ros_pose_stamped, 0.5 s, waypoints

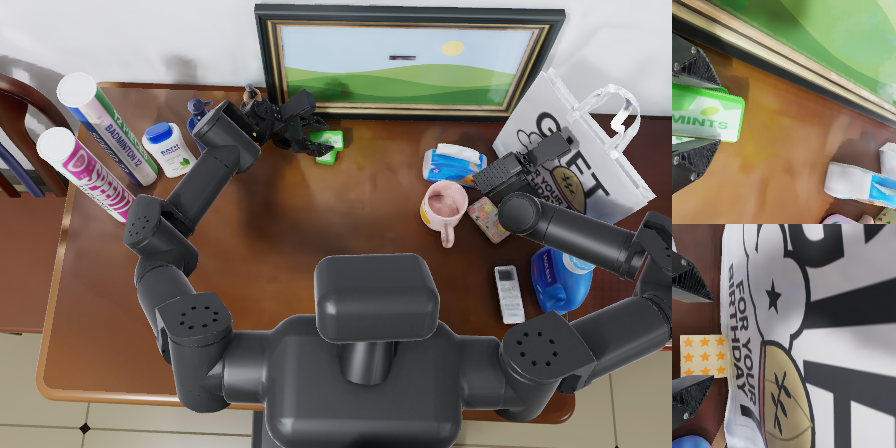R 433 -370 121, 26 -46 -85, -87 -49 0, 69. L 563 86 54, 18 -67 -72, -97 -26 0, 50. Camera -47 36 1352, 29 1 -96, 4 -100 0
right_pose: {position: {x: 0.4332, y: -0.3705, z: 0.1211}, orientation: {x: 0.831, y: -0.485, z: 0.235, w: 0.137}}
right_gripper: {position: 0.0691}
left_pose: {position: {x: 0.5635, y: 0.0858, z: 0.0542}, orientation: {x: 0.736, y: -0.564, z: 0.297, w: 0.227}}
left_gripper: {position: 0.0496}

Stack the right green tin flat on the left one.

right_pose: {position: {x: 0.4239, y: -0.3872, z: 0.0503}, orientation: {x: 0.831, y: -0.485, z: 0.234, w: 0.138}}
right_gripper: {position: 0.0695}
left_pose: {position: {x: 0.5621, y: 0.0858, z: 0.0436}, orientation: {x: 0.737, y: -0.564, z: 0.297, w: 0.226}}
left_gripper: {position: 0.0687}
